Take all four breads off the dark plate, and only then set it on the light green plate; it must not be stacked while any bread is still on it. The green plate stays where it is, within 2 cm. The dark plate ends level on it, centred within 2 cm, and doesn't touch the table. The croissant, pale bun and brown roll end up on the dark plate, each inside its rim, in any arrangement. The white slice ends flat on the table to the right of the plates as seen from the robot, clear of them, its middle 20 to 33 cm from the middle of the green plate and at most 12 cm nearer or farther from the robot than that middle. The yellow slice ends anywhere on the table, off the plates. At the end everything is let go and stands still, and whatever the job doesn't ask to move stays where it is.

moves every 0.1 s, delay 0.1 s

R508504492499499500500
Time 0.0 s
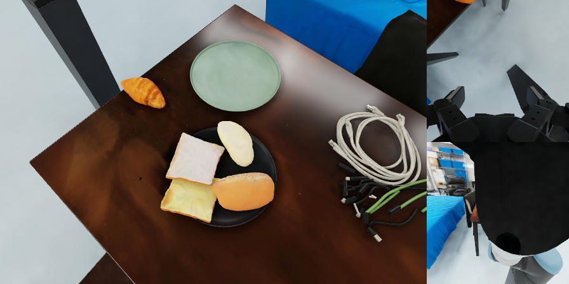C564 R409592429499600500401499489085

R517507484499498500500
R533514469498496499500
R542519460498495499500
R550523452497494499500
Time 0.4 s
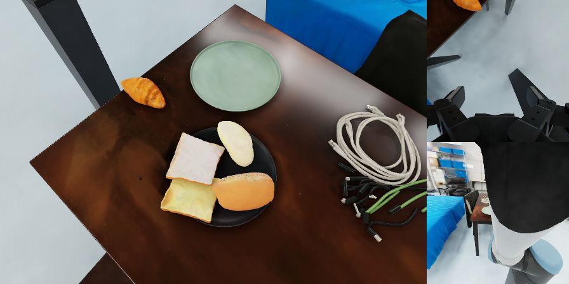C564 R416595421500600498401500486085

R552523451497494499500
R553523450497494499500
R552524451497494499500
R552524451497494499500
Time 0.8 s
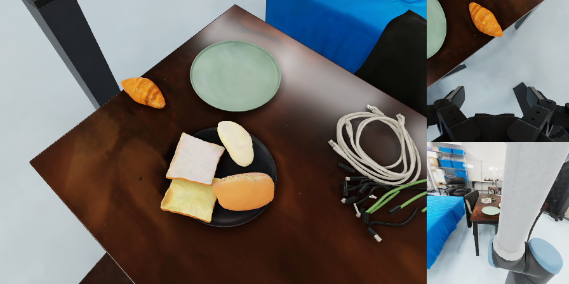C564 R436604403502600494402501479085

R552524451497494499500
R552524451497494499500
R552524451497494500500
R552524452497494500500
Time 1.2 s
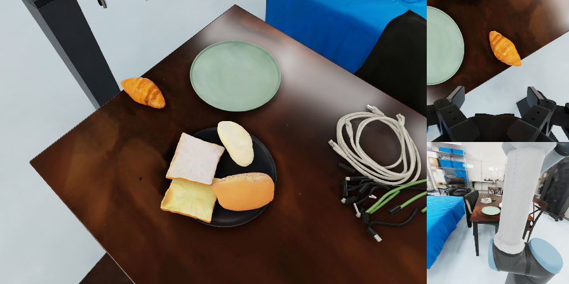C564 R455612384504599490404501472085

R552524451497494499500
R552525452497494499500
R552525451497493499500
R553525452497493500500
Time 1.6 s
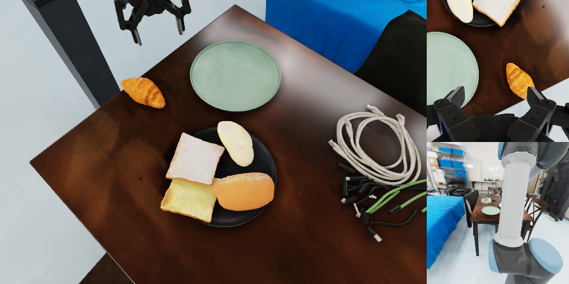C564 R474620366507599486406501465085

R552525451497493499500
R553526452497494499500
R552526452497494499500
R551525453497494499500
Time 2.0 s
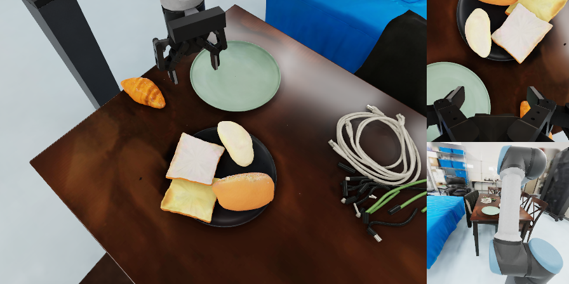C564 R494628347509598482410501457085

R549525455498494500500
R538521466499495500500
R529517476499497500500
R513510490
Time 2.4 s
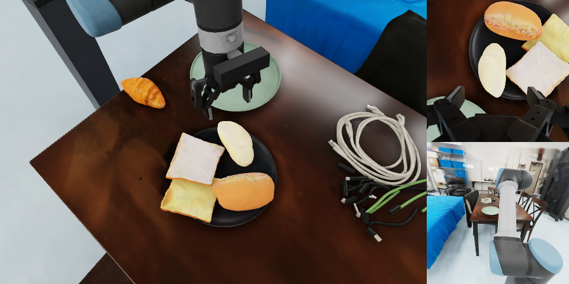C564 R510635332512597479413500452085

R506506497
R500504502
R500502502
R500503502
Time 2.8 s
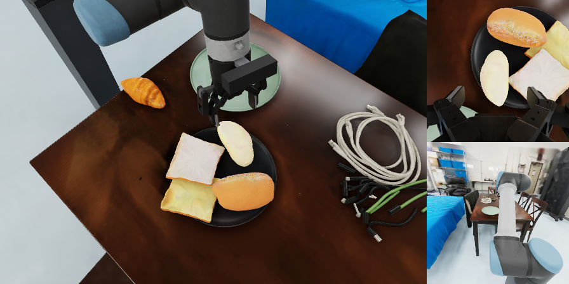C564 R513636330512597479413500451085

R500503502
hold
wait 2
R501513500
R503525498
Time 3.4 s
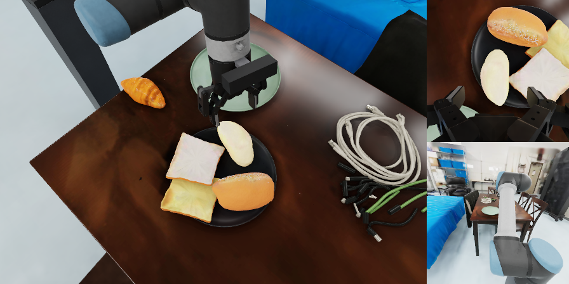C564 R513637330512597479413500451085

R505539496
R506545494
R505543493
R505538493
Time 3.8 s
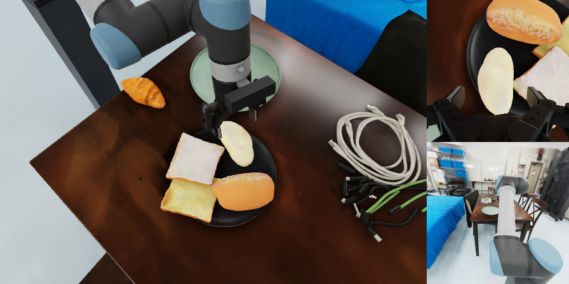C564 R514651329512597479413500451085

R504530493
R503525493
R501513496500499500460
R500505497500499500460
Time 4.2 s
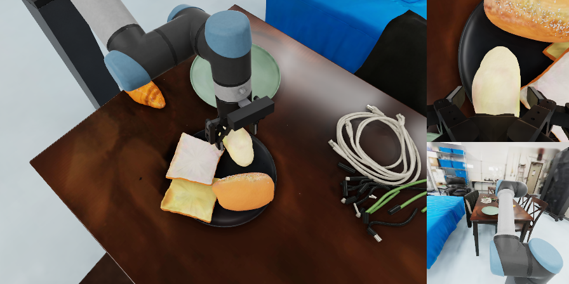C564 R516662327512597479413500451085

R500499498500500500460
R500499497500501500460
R499499498500501500460
R499500498500500500460
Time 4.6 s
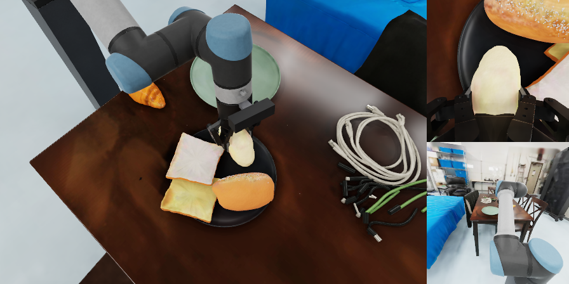C564 R516662327512597480413500450052

R499500499500500500460
R500499499500500500460
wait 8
R503491504
R506481508
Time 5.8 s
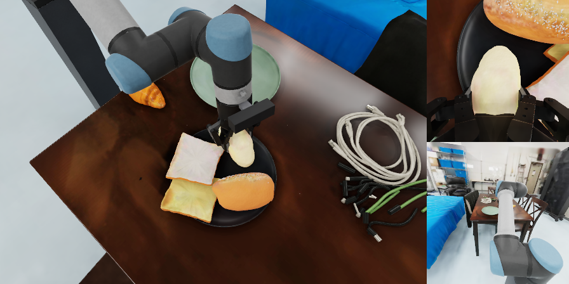C564 R516662326511597480413500450052

R518474526500502500490
R528474540499504500490
R538482555499506499490
R541490559499506499490
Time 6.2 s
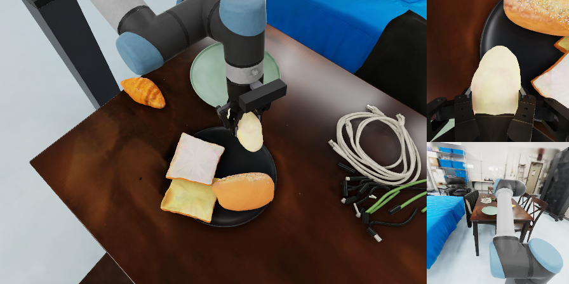C564 R522655336511597479412500453051

R543496562500506500490
R543496561500506500490
R542496561500507500490
R542497561499507500490
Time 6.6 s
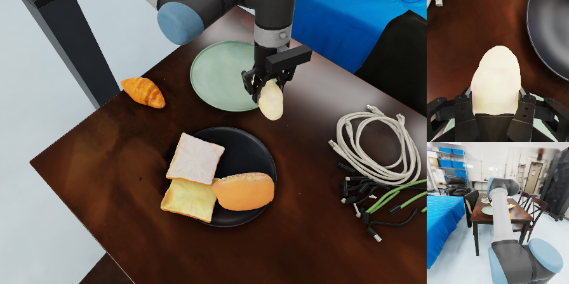C564 R537654358509597479408500461051

R542499561499506500490
R542500561500506500490
R541501561500506500490
R540502560500507500490
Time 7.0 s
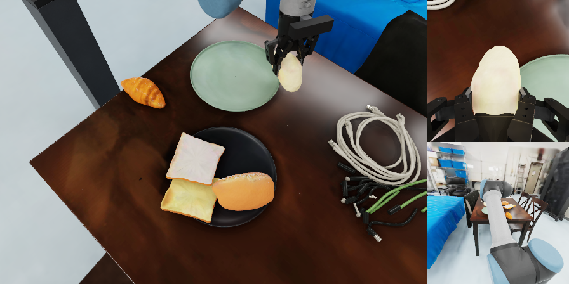C564 R552653380507597478405500469051

R531512546499504500490
R522521533500503500490
R512524518
R508520512
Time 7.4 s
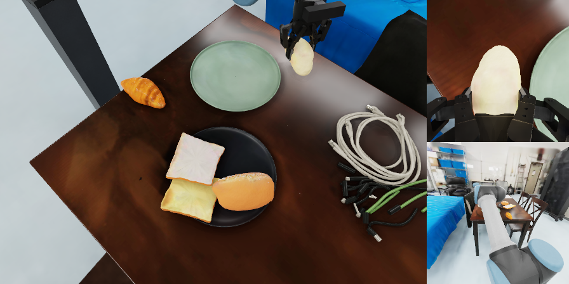C564 R562658395506597477403500475051

R504512506500499500528
R502505504500499500528
R501501503500499500528
R501500503500500500522
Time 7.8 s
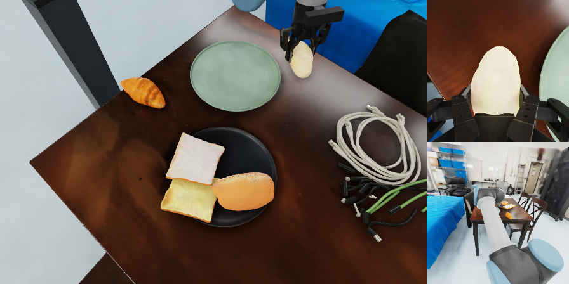C564 R563662396506597477403500475063

R501499502500500500511
R501499502
R501500502
hold
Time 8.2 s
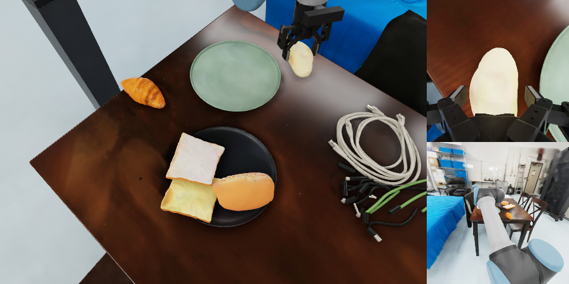C564 R564662397506597477403500475080

hold
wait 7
R499488502
R498476504499499500500
R487463489497491500506
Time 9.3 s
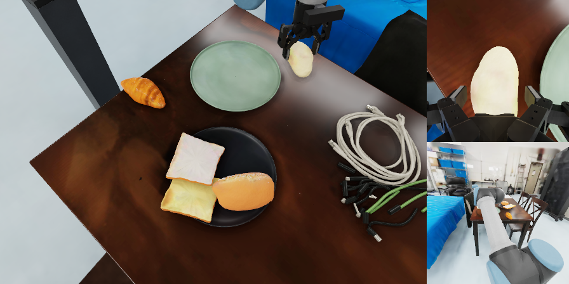C564 R564660398505597477403499475080

R477458472494484500506
R468468450492476500505
R466481439490474500500
R463492431490472500500
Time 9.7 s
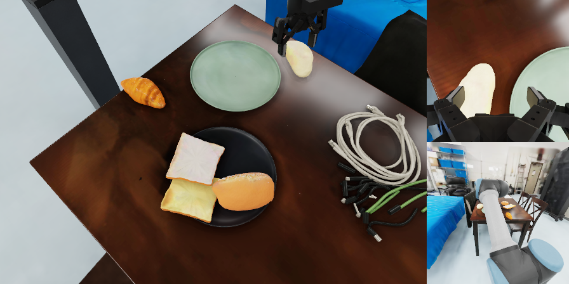C564 R555649387510595472411496454085

R462491430490472500500
R462492430490471500500
R462492431490471500500
R463492432490471500500
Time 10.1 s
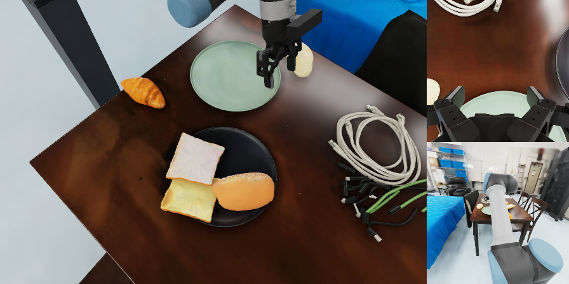C564 R542648362521592466433488426085

R462491432490472500500
R462492431490472500500
R462492432490472501500
R462492432490471501500
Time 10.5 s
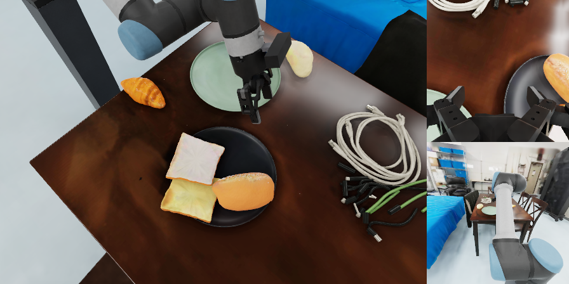C564 R529647337534588465464478409085

R462494432490471501500
R463495433490472500500
R464496435490473500500
R471497450493480500500
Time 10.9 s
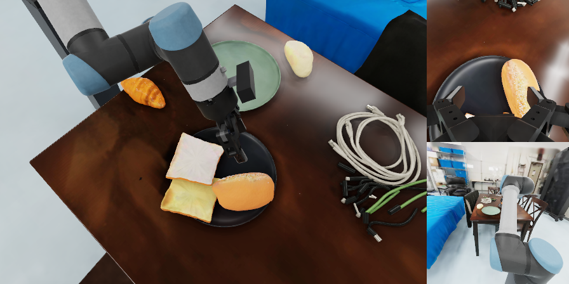C564 R516645313545584469499466406085

R478499463495485500500
R489499482498493500500
R494500491499497500500
R498500498
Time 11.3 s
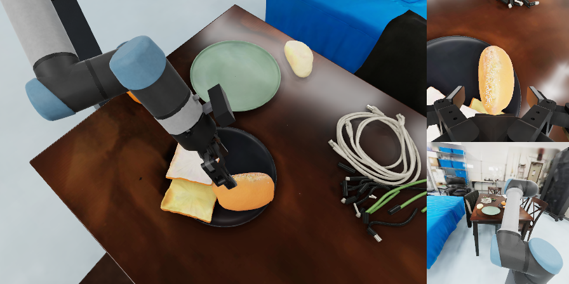C564 R510645301550582473515461409085

R498500498
R498499499
R498499499
hold
R499498499
